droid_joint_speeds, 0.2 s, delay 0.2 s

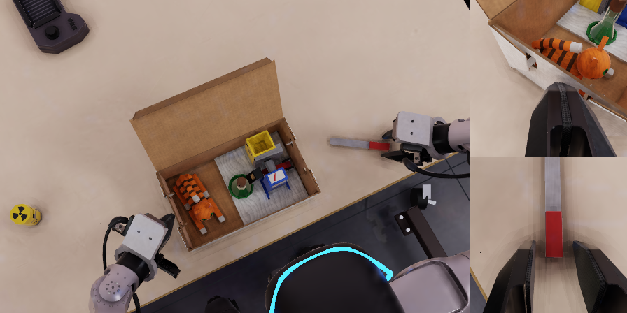R joints 6 -80 9 11 39 -4 56, 213 -276 12, 32 54 -78, 85 -52 0, 31. L joints 0 68 0 -31 -47 31 -29, 243 132 66, 48 -66 -58, -80 -59 1, 0. Camera 123 67 918, 20 -9 -98, -41 -91 0

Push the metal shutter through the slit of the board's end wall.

[0.02, 0.01, -0.02, 0.00, -0.01, -0.01, -0.01, 1.00, 0.00, 0.00, 0.00, 0.00, 0.00, 0.00, 0.00, 1.00]
